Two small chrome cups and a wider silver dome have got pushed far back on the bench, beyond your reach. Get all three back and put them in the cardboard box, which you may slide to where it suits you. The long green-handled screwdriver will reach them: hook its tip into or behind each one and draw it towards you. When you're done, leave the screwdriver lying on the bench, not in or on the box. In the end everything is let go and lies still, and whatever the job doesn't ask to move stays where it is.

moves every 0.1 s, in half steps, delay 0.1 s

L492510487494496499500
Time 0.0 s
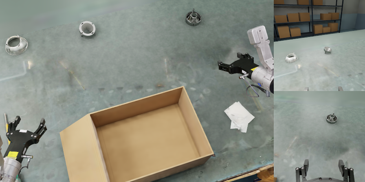C564 R577701376468558575592500540070e628693260 L419700323511528595599498489069e442722200

L484520473490490499500
L466540442478480499492
L454560416468472497492
L445566405464468499487
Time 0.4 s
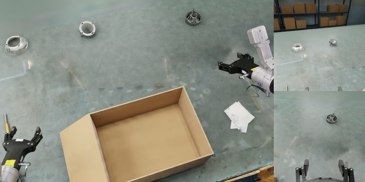C564 R577701376468558575592500540070e628693260 L411710310496546589600496506061e443721192

L444570401462468498491
L445566403462468498489
L447564405462468496493
L454560414464474499493e398400398
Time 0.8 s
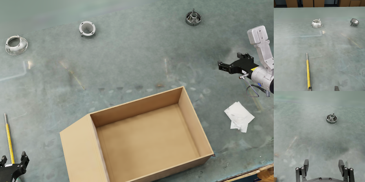C564 R577701376468558575592500540070e628693260 L402719296483559579597496523050e440715182

L461556420464476499500e420414424
L474542442474484500500e448442452
L488520472488494502500e477470478
L497504493
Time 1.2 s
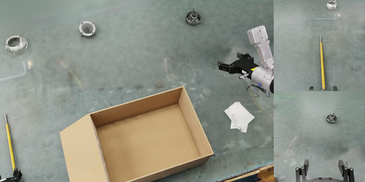C564 R577701376468558575592500540070e628693260 L397726287476571567594500534046e430706172

hold
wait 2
L504506499
L507516497
L513534492e490470472
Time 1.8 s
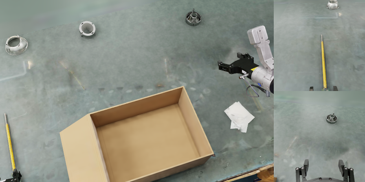C564 R577701376468558575592500540070e628693260 L397727286475570567594501534046e429703169

L516544488e489460464
L513550478
L510546475
L507534479e495470477
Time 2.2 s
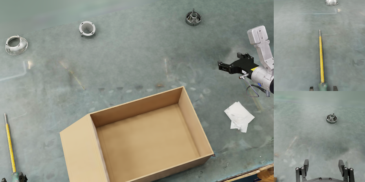C564 R577701376468558575592500540070e628693260 L400735284476570568594501533046e429697164

L506526485e488472484
L501514490
L501508494
hold
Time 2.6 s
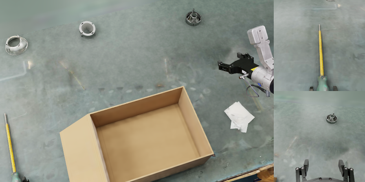C564 R577701376468558575592500540070e628693260 L401738282476570567594500533046e428694161

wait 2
L498508500
L498514500
L500510500
L502510500
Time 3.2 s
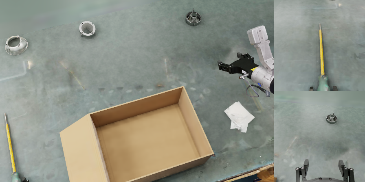C564 R577701376468558575592500540070e628693260 L400739282476570567594500534046e428694161

L500512500
L500510500e490492501
L500512500e490492501
L500516498
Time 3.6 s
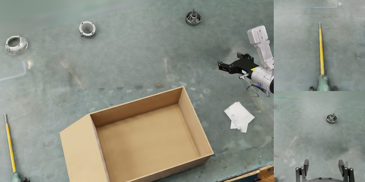C564 R577701376468558575592500540070e628693260 L400740283476569568594500534046e427693161

L500500500500500500500
L500500500
hold
hold
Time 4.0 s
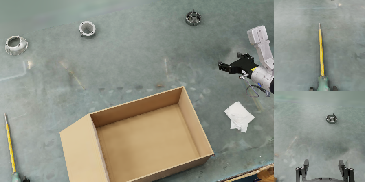C564 R577701376468558575592500540070e628693260 L400740283476569568594500534046e427693161

L500496500
L500490500
L500490500502500500460
L500492502502500500460
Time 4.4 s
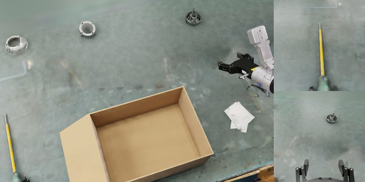C564 R577701376468558575592500540070e628693260 L400739283476569568594500534030e427693161

L502498500500500500467
L502498500500500500475
L500498500502500500475
L500498500502500500475
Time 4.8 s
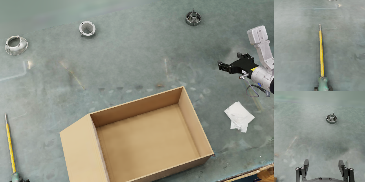C564 R577701376468558575592500540070e628693260 L400739283476569568594500533026e427693161

hold
hold
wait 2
L499488508
L498478514
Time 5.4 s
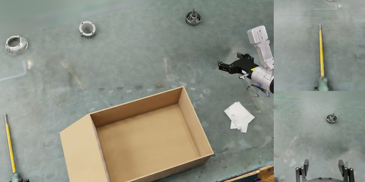C564 R577701376468558575592500540070e628693260 L400738283476569568594500534026e426694163

L489450533
L485428546500498498490
L479416572506490485490
L477414590512482473490e445540613
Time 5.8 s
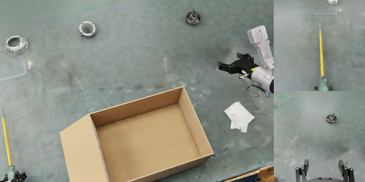C564 R577701376468558575592500540070e628693260 L398726293479571567592491539026e420699175

L473420599513476466490e427504611
L470430595509474463490
L474432595512474461490
L478432594512474461490e428440580
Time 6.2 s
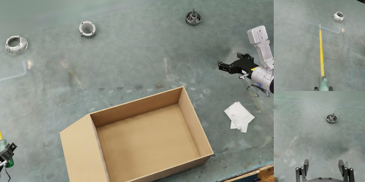C564 R577701376468558575592500540070e628693260 L394715309486571569578465552026e409699193

L484436593510474461490e432430575
L485440589507474465490
L500442595507474463490
L510440598510474461490
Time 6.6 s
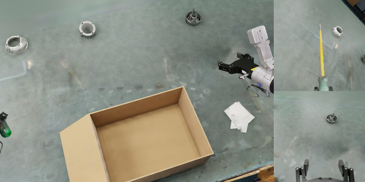C564 R577701376468558575592500540070e628693260 L393703331494570571548440564026e401691213

L524442600512476459490
L534444602512476457490e525506607
L547450604510476457490
L554450603510476457490
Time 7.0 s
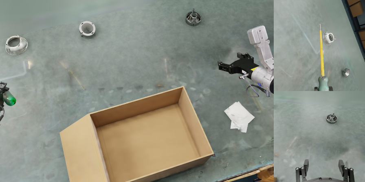C564 R577701376468558575592500540070e628693260 L399695348500566575519427565026e405691232

L564452604510476457490
L568456605510476459490
L570458601510478459490
L567458597510478459490
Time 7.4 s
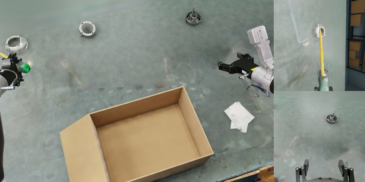C564 R577701376468558575592500540070e628693260 L412686372505560580478422559026e417691252

L548468572508484471490e559490563
L534478547505492482490e546492543
L517488523503496490490
L507490507
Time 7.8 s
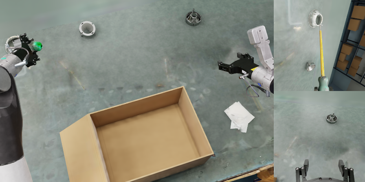C564 R577701376468558575592500540070e628693260 L418683380507556582466424555026e424689261

L500496500
hold
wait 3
L495506505
L491512509
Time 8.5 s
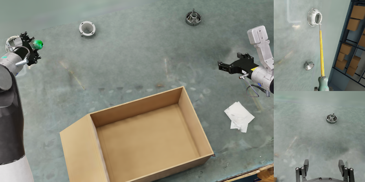C564 R577701376468558575592500540070e628693260 L418683380507556583466423554026e425689261

L481532517
L474544527
L474548525
L476542523
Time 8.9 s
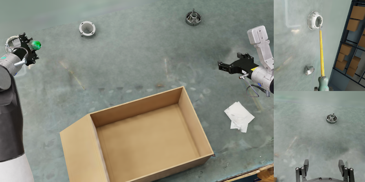C564 R577701376468558575592500540070e628693260 L413690384506556583466423554026e426689262

L479540521e516498512
L481536519e518496515
L492524515
L493514509
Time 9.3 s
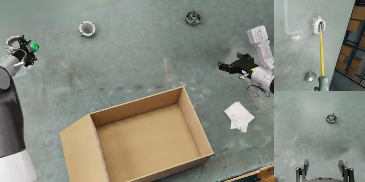C564 R577701376468558575592500540070e628693260 L409698388507556582466424555026e427689263

L496506499
L499502490
L509500467
L515498450498498498490
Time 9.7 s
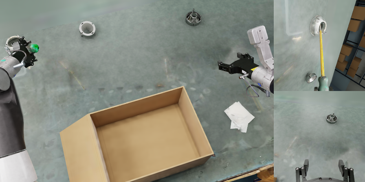C564 R577701376468558575592500540070e628693260 L410698386507556583466423554026e428691261

L523498441499498496490e509552465
L527498437499496496490e512552461
L533498438499496494490
L534498436499498496490
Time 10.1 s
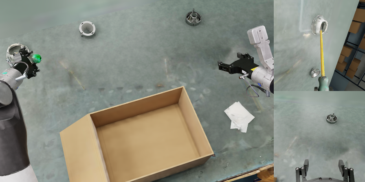C564 R577701376468558575592500540070e628693260 L415696373506556583462425554026e429700254

L532500436499496496490
L530500436499496496490
L532500436499496496490
L532500436499496496490e483522449
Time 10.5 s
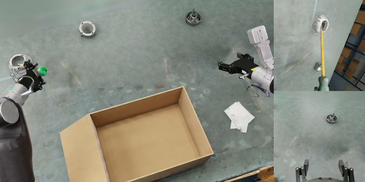C564 R577701376468558575592500540070e628693260 L421695360505556583458426552026e429707246

L534500436499498496490e475516448
L528502433496498497490
L532502434497498495490
L532500436497496495490
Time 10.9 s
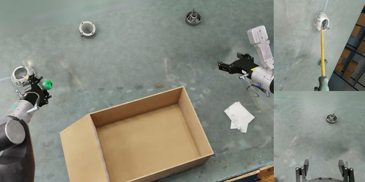C564 R577701376468558575592500540070e628693260 L428693346505556583453428551026e425710236

L526498445e468498455
L520496457498498498490e459488460
L507496477
L503496492
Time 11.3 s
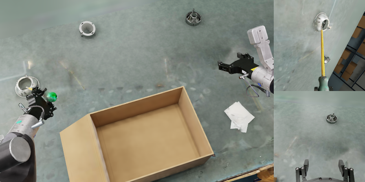C564 R577701376468558575592500540070e628693260 L432692339504556582451429551026e422710230

hold
Le484490496
Le484490496
hold
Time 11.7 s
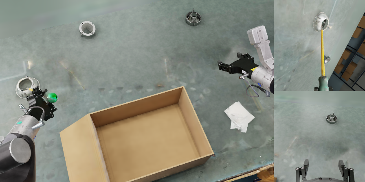C564 R577701376468558575592500540070e628693260 L432692339505557582451430551026e420710230

hold
hold
L500490500
L502482498
L502452498
